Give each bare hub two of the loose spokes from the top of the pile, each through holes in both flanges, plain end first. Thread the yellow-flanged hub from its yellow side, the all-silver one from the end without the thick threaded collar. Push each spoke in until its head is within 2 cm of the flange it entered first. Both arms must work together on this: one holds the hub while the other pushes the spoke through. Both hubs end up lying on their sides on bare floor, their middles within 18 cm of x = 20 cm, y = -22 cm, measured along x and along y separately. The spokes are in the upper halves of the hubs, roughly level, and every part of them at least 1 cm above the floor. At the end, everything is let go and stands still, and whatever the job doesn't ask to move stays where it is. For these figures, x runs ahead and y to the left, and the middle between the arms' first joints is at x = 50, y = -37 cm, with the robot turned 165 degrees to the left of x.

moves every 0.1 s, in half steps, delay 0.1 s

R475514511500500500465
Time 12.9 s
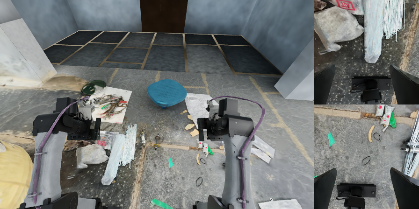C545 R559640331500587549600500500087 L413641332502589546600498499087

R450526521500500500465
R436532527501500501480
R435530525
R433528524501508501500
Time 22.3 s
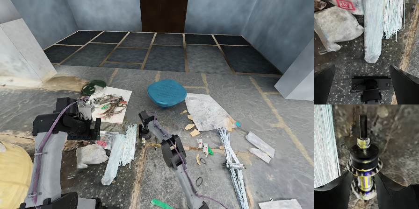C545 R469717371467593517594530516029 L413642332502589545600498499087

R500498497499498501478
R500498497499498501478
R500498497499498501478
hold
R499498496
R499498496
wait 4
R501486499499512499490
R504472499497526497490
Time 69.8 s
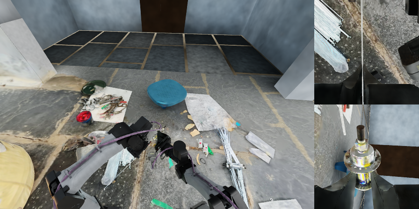C545 R495664351427511568493401509023 L471664321515596522577502436001

L520476497501504490500
L523476497501504490500
L523476497501504490500
L521476496501504490500
L523476497501504490500
L523476497501504490500
L521476496501504490500
L521476496501504490500
L520476497501504490500
L520476497501504490500
L521476496501504490500
L521476496501504490500
L521474496501504490500
L523474497501504490500
L521476499501504490500
L521476499501504490500
L528476503503504489500
L533478507501504487500
L535478510501504487500
L538478513501504487500
L540476514501504484500
L540474514501504484500
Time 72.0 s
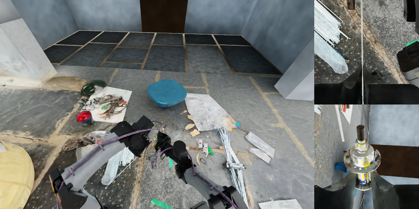C545 R495664351427511568493401509023 L473665322515597521577502436001

L535474510501504484500
L531474506503504486500
L527474504503504486500
L525474503504504487500
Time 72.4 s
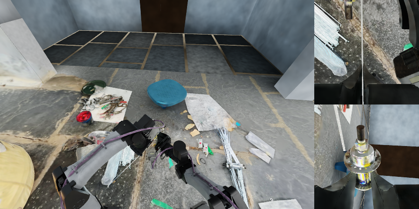C545 R495664351427511568493401509023 L474665323517596520577500436001

L525474503503504489500
L523474503503504489500
L521474504503504489500
L523476503503504489500
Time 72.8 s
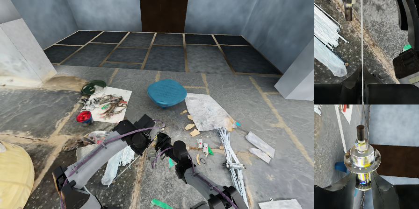C545 R495664351427511568493401509023 L475665323517596521577500436001

L523476503503504489500
L521476501503504489500
L521476501503504489500
L521476501503504489500
L521476501503504489500
L521476501503504489500
L518478501501502490500
L514486500501502493500
L508494500
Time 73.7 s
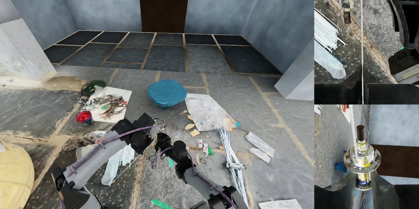C545 R495664351427511568493401509023 L476662324521595522576498435001

L504498499
L504498499
L504498499
L504498499
L504498499
L504498499
L504498499
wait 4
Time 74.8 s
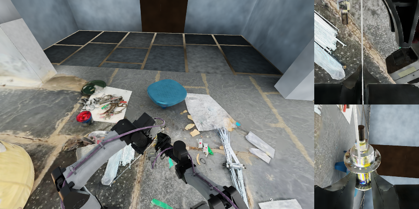C545 R495664351427511568493401509023 L477662324522595522576497435001

hold
L501502507
L501502513503498503500
L501504516
L497504511
L496502507
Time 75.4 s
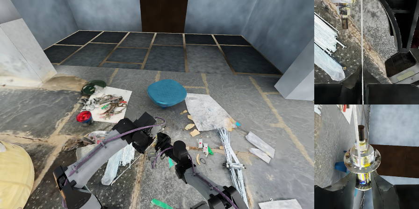C545 R495664351427511568493401509023 L478662325523595522576497435001

L494500506
L494500506
L494502506
L494502506
L494502506
L494502506
L493502504
L494502506
L493502504
L493502504
L493502504
L493502504
L493502504
L493502504
L494502503
L496502501
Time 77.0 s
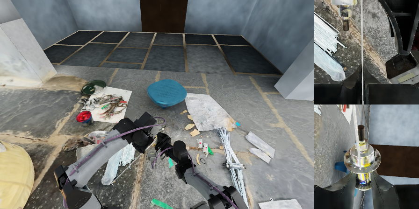C545 R495664351427511568493401509023 L478662325522595523576498435001

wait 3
L500502506500500503500
L504502510
L506502511
L504500507
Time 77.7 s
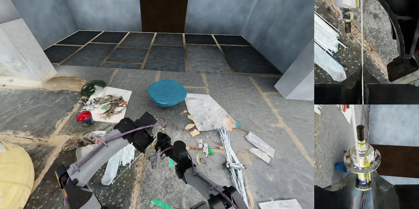C545 R495664351427511568493401509023 L479662326521595523576499435001

L503496503
L501494501
L501494501
L500496500
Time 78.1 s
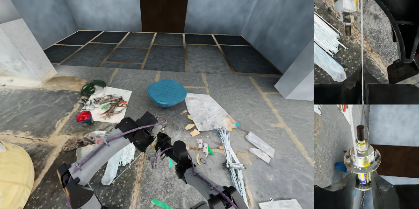C545 R495664351427511568493401509023 L479663327521595523576499435001

L499496501
hold
hold
hold
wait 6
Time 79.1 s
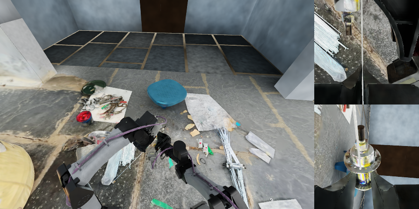C545 R495664351427511568493401509023 L479662327521595523576499435001

L503500503
L504500504
L503500503
hold
hold
